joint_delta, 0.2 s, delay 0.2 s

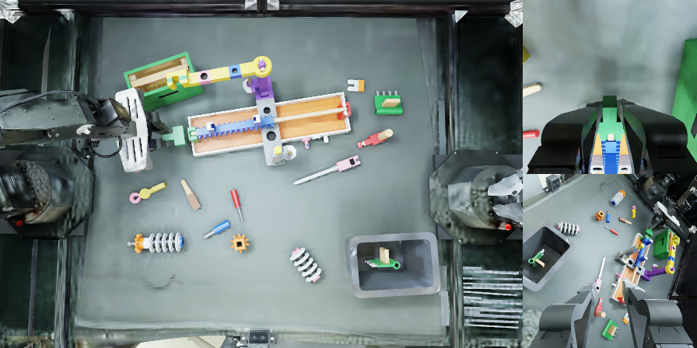R joints -4 -63 31 3 77 134, -5 -293 337, -1 68 -73, 72 52 47, 28. L joints 27 -11 50 -6 36 -159, 118 199 53, 4 -25 -97, 99 17 0, 13. Camera -5 -7 717, 7 1 -100, 1 -100 0

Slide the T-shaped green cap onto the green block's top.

R500500500500500500501 L499509491501498495487
